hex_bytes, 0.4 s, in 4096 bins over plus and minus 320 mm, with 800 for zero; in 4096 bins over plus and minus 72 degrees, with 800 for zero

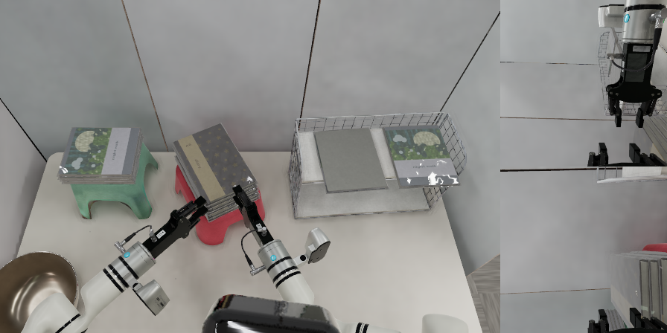R -21 800 439, -47 1 88, 1 100 -1, 34. L -103 758 389, 70 0 71, 0 100 0, 34. Camera 1048, 0 84 54, 100 0 0

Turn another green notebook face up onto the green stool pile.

8007897997FF80380267D8097FD80480080880267C
